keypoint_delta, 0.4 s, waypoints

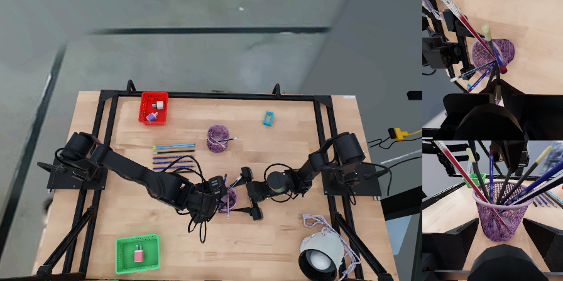R 92 987 207, -92 36 -17, -18 0 98, 78. L 7 915 216, 48 83 28, -83 54 -17, 6. Camera 1036, 1 92 40, 100 -2 0

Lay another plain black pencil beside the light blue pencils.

R500500500493500540507500461 L465421557472518451460532462
